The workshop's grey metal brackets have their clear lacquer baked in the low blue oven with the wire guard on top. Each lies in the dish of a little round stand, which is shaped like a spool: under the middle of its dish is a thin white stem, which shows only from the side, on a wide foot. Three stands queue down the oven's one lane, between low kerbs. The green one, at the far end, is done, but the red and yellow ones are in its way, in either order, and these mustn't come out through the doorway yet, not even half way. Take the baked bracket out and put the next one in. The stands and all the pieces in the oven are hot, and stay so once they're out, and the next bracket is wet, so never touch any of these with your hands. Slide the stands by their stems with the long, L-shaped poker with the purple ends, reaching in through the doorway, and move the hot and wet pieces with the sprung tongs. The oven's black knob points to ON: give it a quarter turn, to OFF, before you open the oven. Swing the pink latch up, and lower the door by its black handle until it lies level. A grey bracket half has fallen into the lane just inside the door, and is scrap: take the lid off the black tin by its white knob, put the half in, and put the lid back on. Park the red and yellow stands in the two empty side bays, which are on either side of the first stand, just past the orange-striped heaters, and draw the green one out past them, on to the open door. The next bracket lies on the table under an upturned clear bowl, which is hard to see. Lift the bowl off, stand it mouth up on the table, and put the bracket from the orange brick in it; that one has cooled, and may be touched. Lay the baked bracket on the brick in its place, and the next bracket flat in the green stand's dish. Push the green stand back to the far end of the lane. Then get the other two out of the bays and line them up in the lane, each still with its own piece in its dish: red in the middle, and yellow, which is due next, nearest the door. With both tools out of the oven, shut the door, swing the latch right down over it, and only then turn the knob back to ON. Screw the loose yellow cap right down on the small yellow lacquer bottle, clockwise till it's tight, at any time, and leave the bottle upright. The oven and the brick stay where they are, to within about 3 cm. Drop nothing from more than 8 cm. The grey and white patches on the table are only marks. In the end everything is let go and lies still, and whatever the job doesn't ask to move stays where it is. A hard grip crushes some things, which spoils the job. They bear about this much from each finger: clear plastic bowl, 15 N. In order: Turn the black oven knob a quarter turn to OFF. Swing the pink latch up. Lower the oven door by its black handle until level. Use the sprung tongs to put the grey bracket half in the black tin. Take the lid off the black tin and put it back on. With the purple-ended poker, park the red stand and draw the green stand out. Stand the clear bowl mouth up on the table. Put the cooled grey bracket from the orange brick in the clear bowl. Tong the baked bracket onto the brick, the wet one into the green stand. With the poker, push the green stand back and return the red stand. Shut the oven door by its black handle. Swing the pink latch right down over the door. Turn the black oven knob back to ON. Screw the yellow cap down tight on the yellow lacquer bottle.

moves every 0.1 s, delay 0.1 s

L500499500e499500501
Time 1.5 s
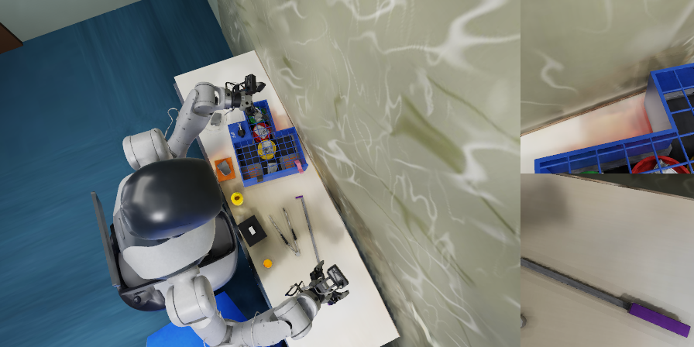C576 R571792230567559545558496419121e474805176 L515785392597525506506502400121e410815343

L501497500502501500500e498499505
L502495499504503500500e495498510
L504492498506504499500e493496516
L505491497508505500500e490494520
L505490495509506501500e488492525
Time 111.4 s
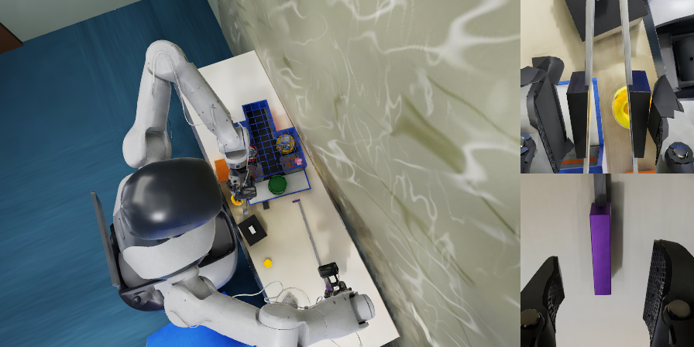C576 R575825215496599513596500529049e514714202 L485797300509575435401500486045e433709389

L453506524499515500490
L468517521499508500490
L481528518499503499490e482520510
L484534514e492516506
L484536511
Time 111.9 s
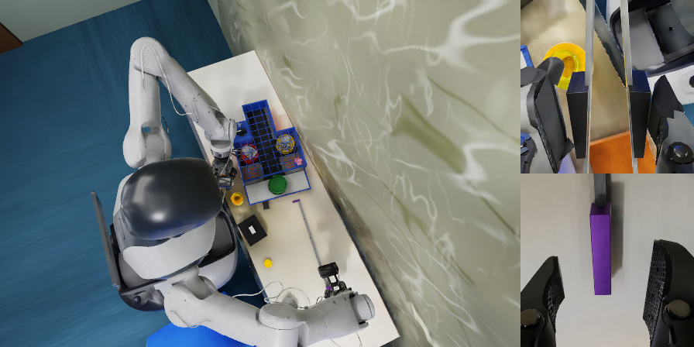C576 R575825215496599513596500529049e514714202 L468806311497575434400501506045e418720398

L490533505
L496530501
L498521501
L498513501
L500506500e508497498
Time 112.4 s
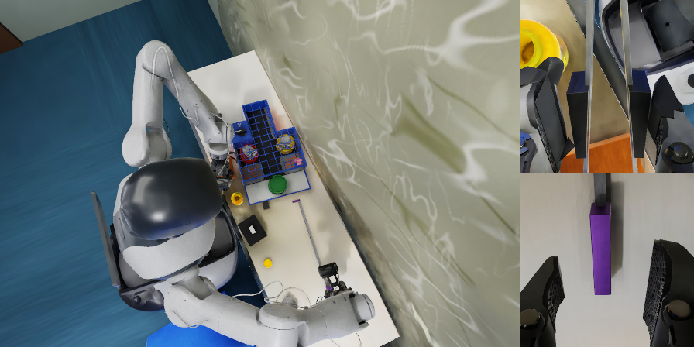C576 R575825215496599513596500529049e514714202 L464820313497575434400500505045e420726399

L501502501e506496498
L500501502
hold
hold
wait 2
L501500501501500500514
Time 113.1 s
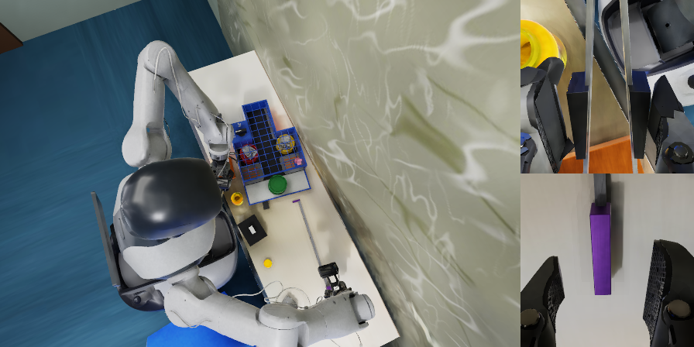C576 R575825215496599513596500529049e514714202 L464821313497575434400500505045e422725399

L501500501501500500508
hold
hold
hold
hold
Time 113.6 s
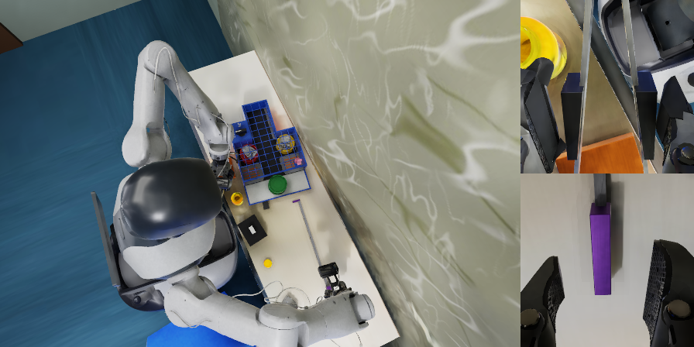C576 R575825215496599513596500529049e514714202 L464821313496575434400500505055e422725399

L500492499
L500484499
L504472499499499500500
L508464501499497500500
L522455505501489499500
L533449508502482499500e478469488
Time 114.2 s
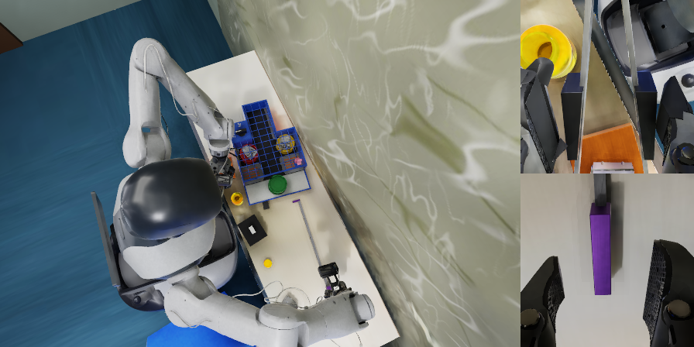C576 R575825215496599513596500529049e514714202 L467809314498575434400498500055e416720397

L540466516506473501500e490460482
L542488524512466504500
L537500525514462508500
L534504524514460509500
L522506526512462509500
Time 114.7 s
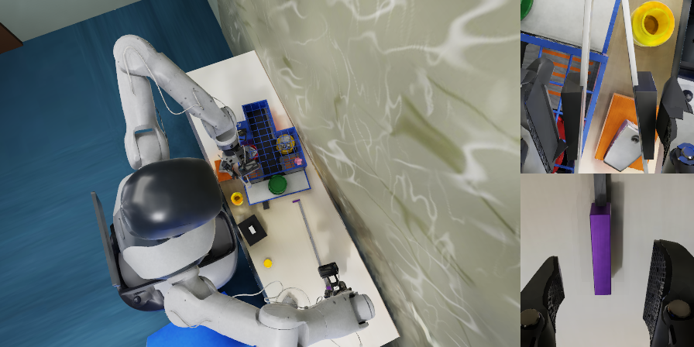C576 R575825215496599513596500529049e514714202 L488798324527585456419495441055e414702388

L512506528510463509500
L503505540507461511500
L497504550505460511500
L493503559503460510500
L488503560501461510500e487497498
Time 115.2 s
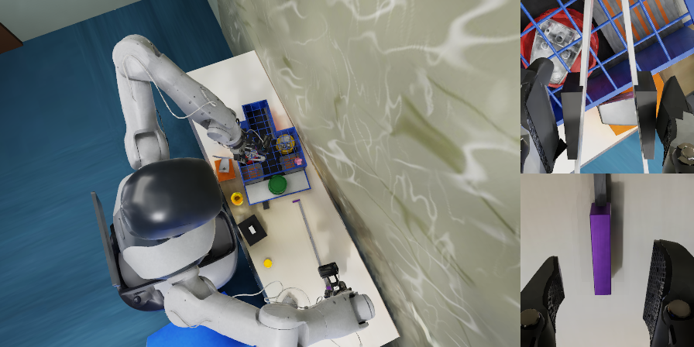C576 R575825215496599513596500529049e514714202 L492801345528596492482497402055e417694381

L485503561500461509500e487499499
L483504563500462509500
L479504560499464506500
L475504558499465504500
L470505555498467502500
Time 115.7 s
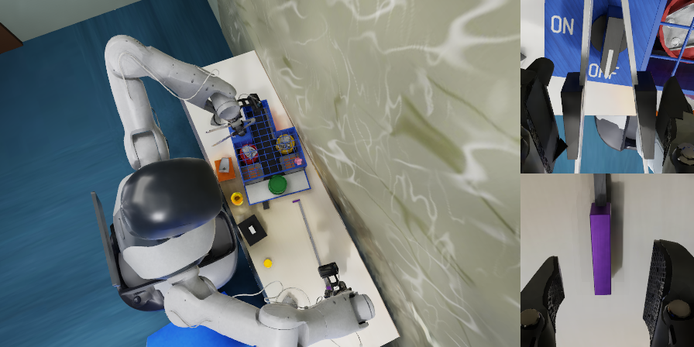C576 R575825215496599513596500529049e514714202 L482803377513599507549499413055e410695382

L468506555498469501500
L469507554499469501500
L470508554499470501500
L476516553498475501500e499507506
L480524553498478501500e508512512
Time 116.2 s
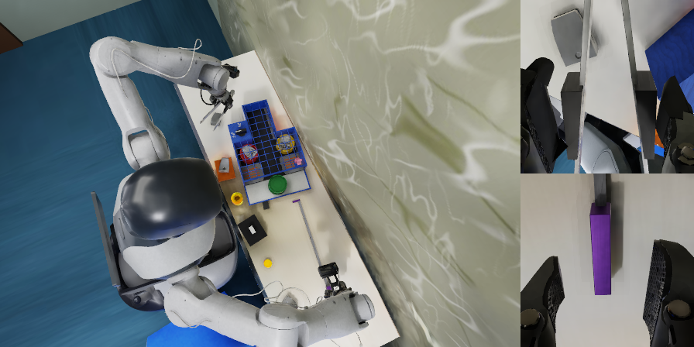C576 R575825215496599513596500529049e514714202 L466807407506599509590499456055e400700385

L485528545497484502500
L490529536497489502500
L495521523498494501500
L497514514498496501500
L499507506
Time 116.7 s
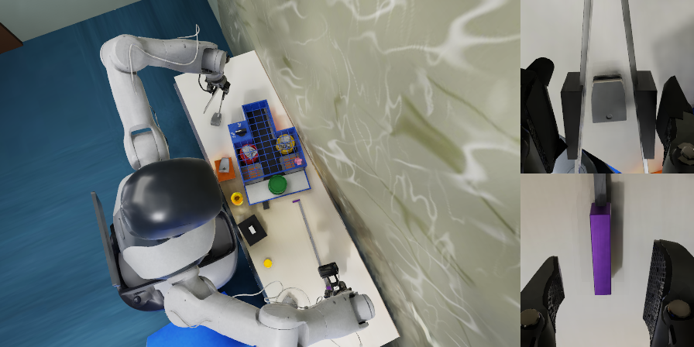C576 R575825215496599513596500529049e514714202 L462817423502600506596499473055e404706390

L499504502
hold
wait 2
L499502501504500499500
L499502501507500498500
L500502499514500496500
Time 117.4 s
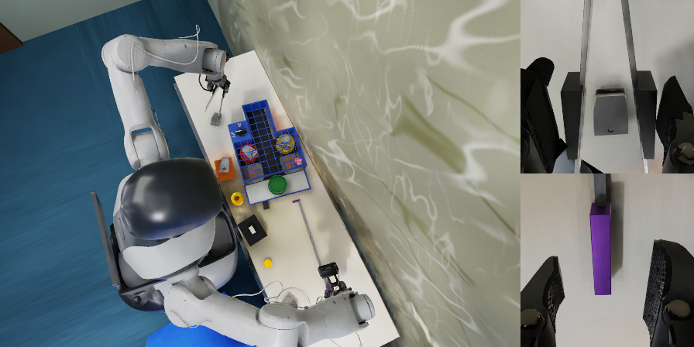C576 R575825215496599513596500529049e514714202 L462819425503599510597500474055e403708391

L501503501521500494500
L501505497522500494500
L500506497523500494500e496504501
L501508496519501494500e503505504
L497511496516500497500
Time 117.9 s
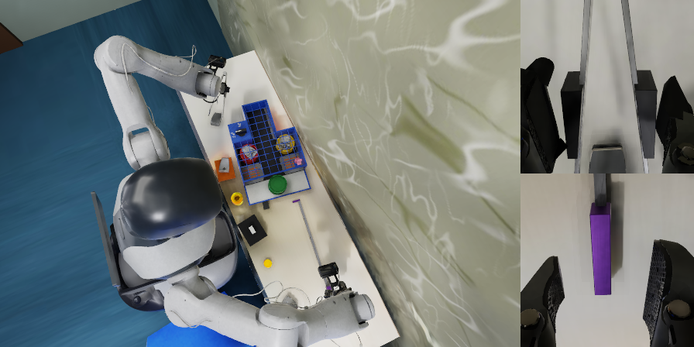C576 R575825215496599513596500529049e514714202 L463820428513586548597499475055e398709391

L497514496509500498500
L498518493502501499500e508511507
L499513498e510505505
L498512499
L500506500500500500477
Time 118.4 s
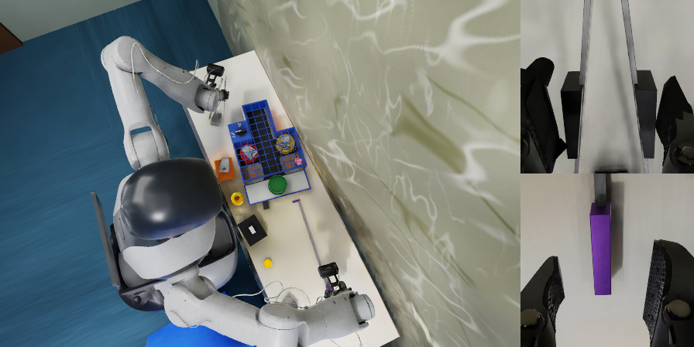C576 R575825215496599513596500529049e514714202 L462826427516580559597500474055e400714394

L500502500500500500477
L501500501500500500485
L500500501500500500489
L500500500500500500489
L500500500500500500489
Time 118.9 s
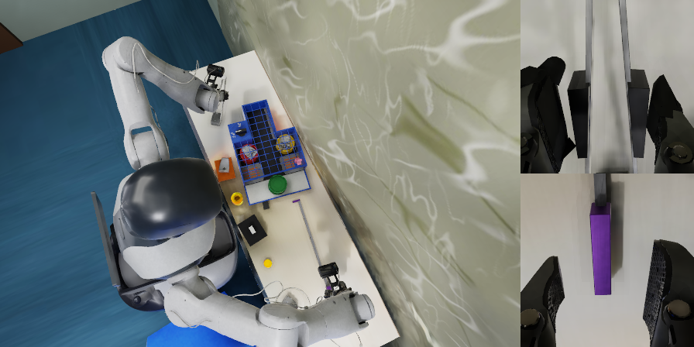C576 R575825215496599513596500529049e514714202 L462827427516580558597500475044e401714394

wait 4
L500493501498500501490
L501486503496500501490
L503469509493500501490
L503458511490500503490e507453471
L504455507489501503490e507456470
L504460497487503504490
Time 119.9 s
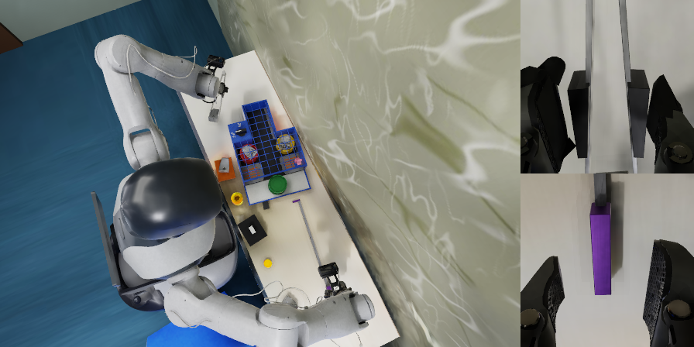C576 R575825215496599513596500529049e514714202 L462816427512589544597500474044e402702387

L505474472484508506490
L507483453481512507490
L512490444484517506490
L517492447490521504490
L523495445494525503490
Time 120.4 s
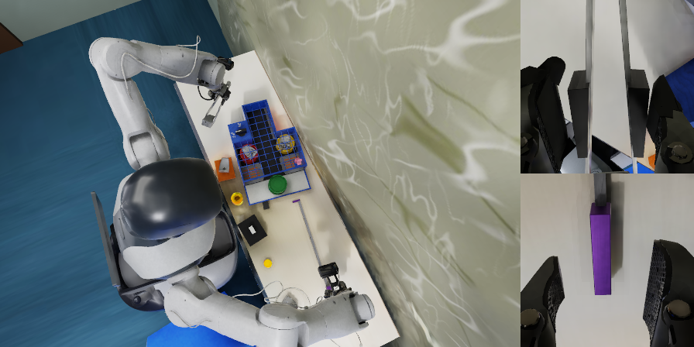C576 R575825215496599513596500529049e514714202 L466806408508599514589500454044e406691378

L528495446499528501490
L531495446500530499490
L530495446500531500490
L531496447501531500490
L532497446501532500490
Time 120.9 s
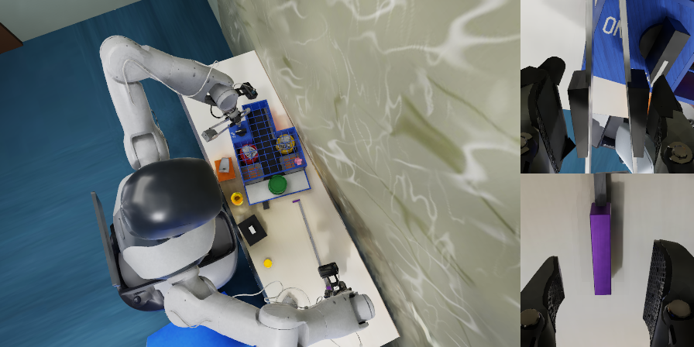C576 R575825215496599513596500529049e514714202 L482803380512599507554499416044e414688375

L532499447501534501490
L533500448501535501490
L535501450500534501490
L535501450500535502490
L536501450501535502490
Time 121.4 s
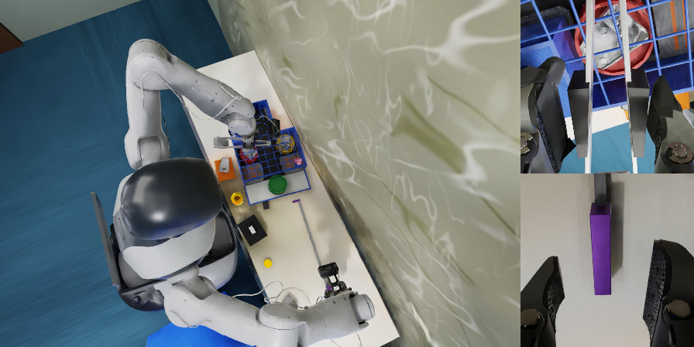C576 R575825215496599513596500529049e514714202 L499802353513599499494499400044e433687369

L536501450501535501490
L534502450501537501490
L532502451501538502490
L530503452502540502490
L528504454503540501490
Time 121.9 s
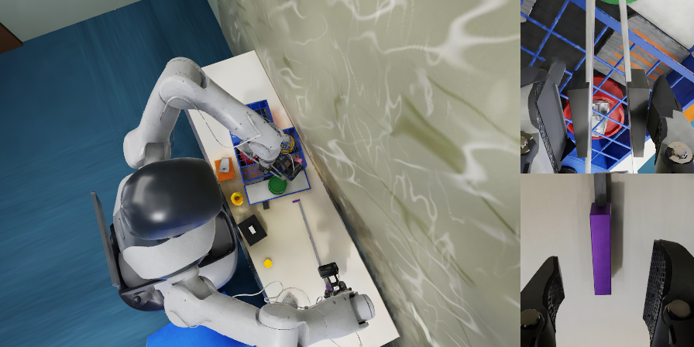C576 R575825215496599513596500529049e514714202 L516802328507599493431500427044e453691357

L522504460502534501490
L518504467502529502490
L513503478501519501490
L509502485500511500490
L504501493500505500490
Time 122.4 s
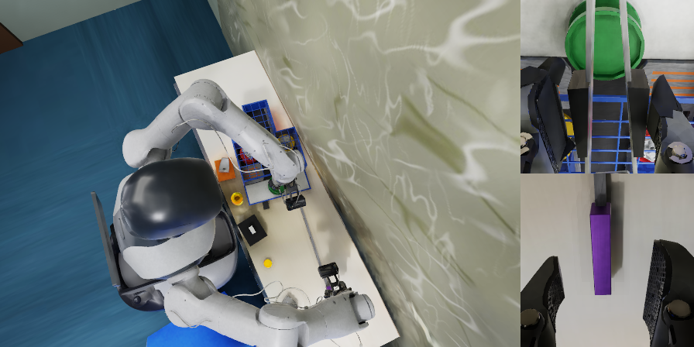C576 R575825215496599513596500529049e514714202 L525803312501600494404499471044e466698346

L501501496
hold
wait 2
L502499493495501499490
L503497488490501497490
L506493477480500495490
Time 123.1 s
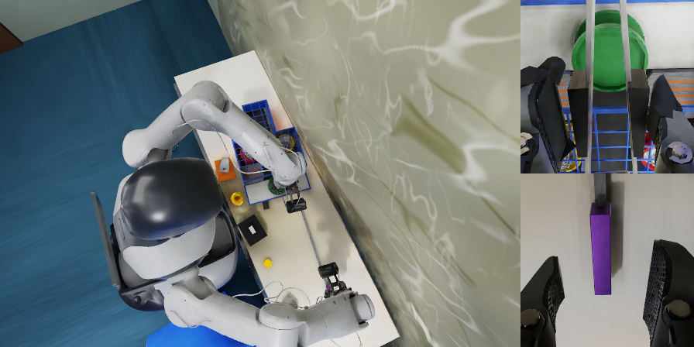C576 R575825215496599513596500529049e514714202 L527803309503599489403500474044e466699348

L508490466472500493490
L508491465469499492490
L506493467468500493490
L501506485472500494490
L497518501476499495490
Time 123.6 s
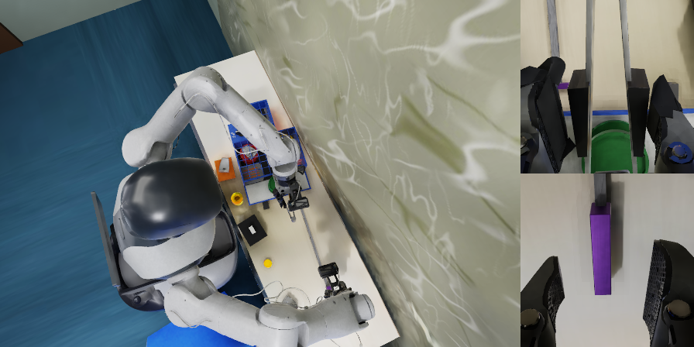C576 R575825215496599513596500529049e514714202 L531799293516580442403501475044e464707364

L495519506487499499490
L496515503496499501490
L499507500
L498506502
L498503505
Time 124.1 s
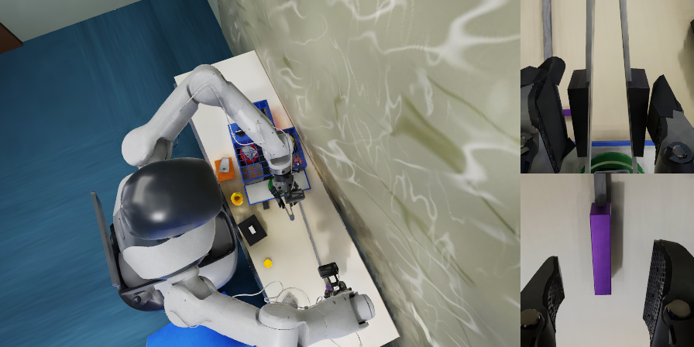C576 R575825215496599513596500529049e514714202 L530806294518569430403500474044e464716373

L498501507
L498501506
L498501505501500501490
L499503501503500501490
L501505499505500501490
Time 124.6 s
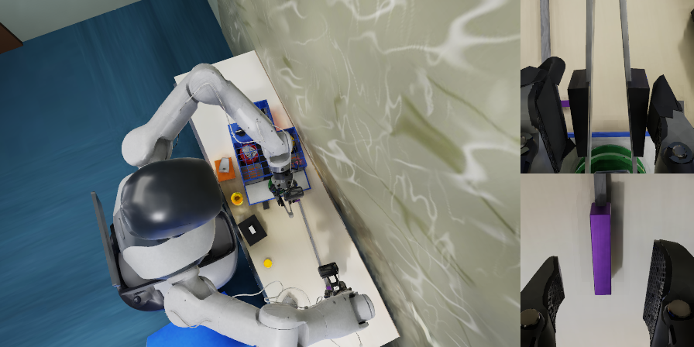C576 R575825215496599513596500529049e514714202 L530807296518570431403500474044e464716373

L500506496505501501490
L502505496505500501490
L502505497505500501490
L501505497505500501490
L502505498505500501490
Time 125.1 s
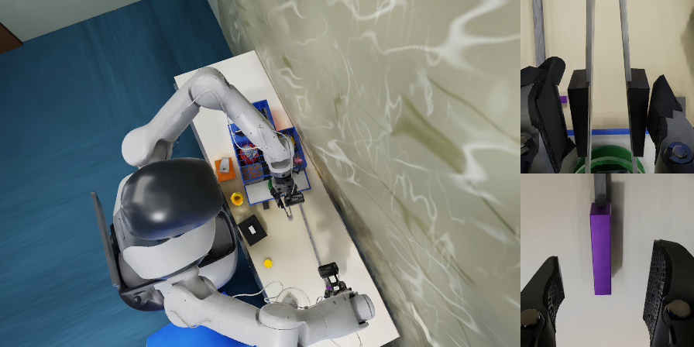C576 R575825215496599513596500529049e514714202 L530810294516576437403500475044e466715369

L502505497505500501490
L502502499
hold
hold
hold
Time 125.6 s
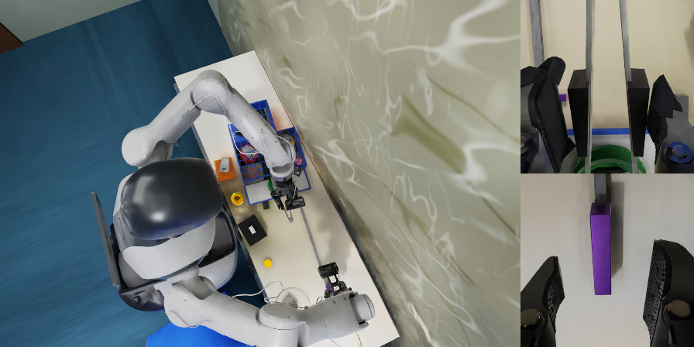C576 R575825215496599513596500529049e514714202 L530812294515580442403500475044e468714366

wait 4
L500500500500500500514
L500500500500500500509
L500500500500500500505
hold
hold
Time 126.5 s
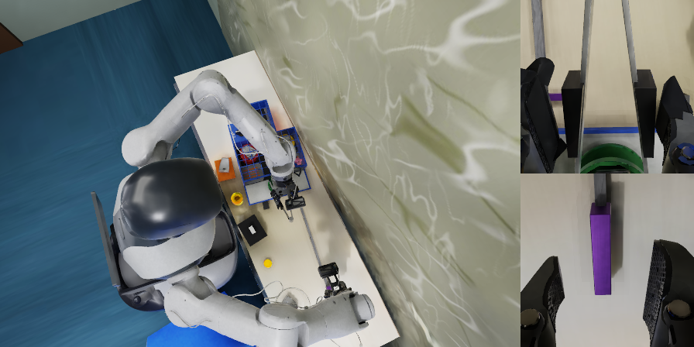C576 R575825215496599513596500529049e515715202 L530812294515580442403500474054e468713365

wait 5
R500507498500500500491 L500493499
R500514496500500500491 L500486499502500501500
R500526494500500500494 L501490486505500501500
R500534492e512520508 L502497472507499502500
R499530494e510518511 L503511455510499503500
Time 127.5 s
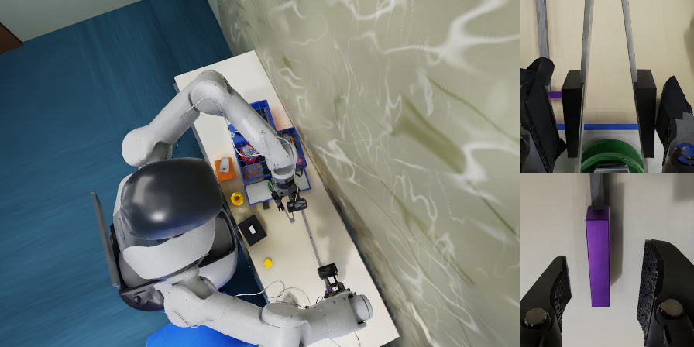C576 R575832213497599514596499530040e516718202 L531809291515583446404499473054e469711360

R498522495 L506522446512499503500
R500515499 L503527440512500504500
R500512500 L504528441512500504500
R501506501500499500460 L504531452511500503500
R501502500500499500460 L502534462511499503500e514541458
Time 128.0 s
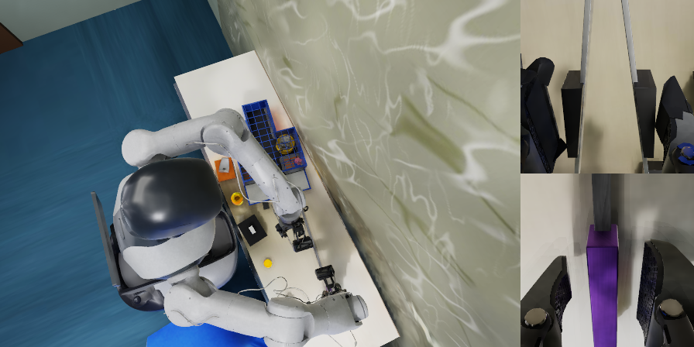C576 R575841212496599513595500530033e520724205 L534820265510593466405499470054e479717332

R501500501500500500475e501500508 L500539481511499504500e512545474
R501500501500500500484e501499509 L497541489508500504500
R500500500500500500484 L497537497506500503500
R500500500500500499484 L498531500504501502500
L499521501e502522499
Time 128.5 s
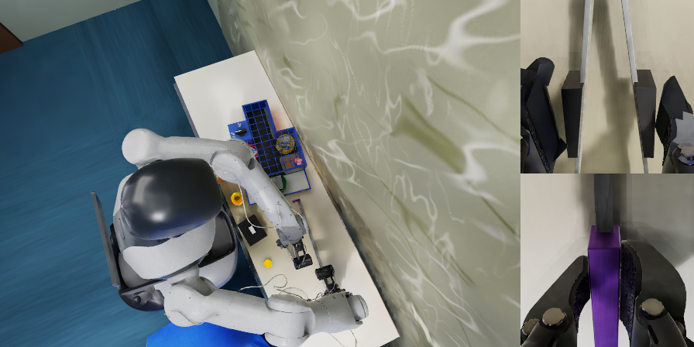C576 R575842212496599513595500530017e520724207 L534838258506598481405500469054e483734318

L498514500e502517504
L498506497
Re501501505 L499502499
Re501501505
hold
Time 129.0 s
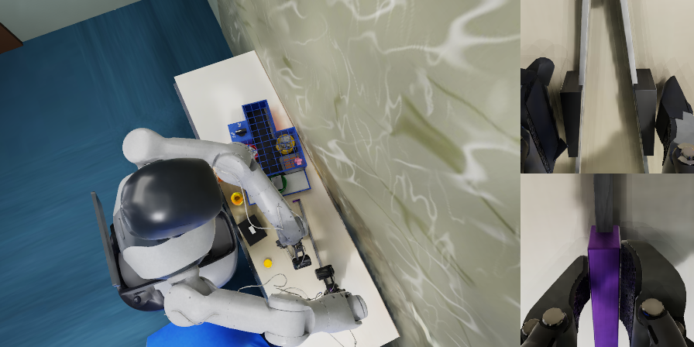C576 R575842212497599513595499530017e520724207 L534842258505598482405500470054e484740318

hold
hold
L500501501500499500524
L500501501501500500524
L499501500500500500514
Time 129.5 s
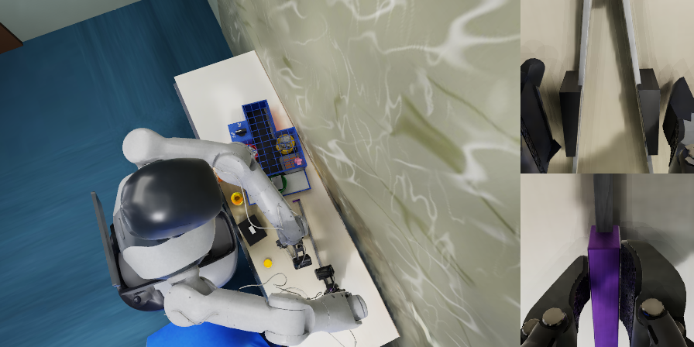C576 R575842212497599513595499530017e520724208 L534842258506598483405500469070e484740318

hold
hold
hold
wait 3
L500492500
L500485500
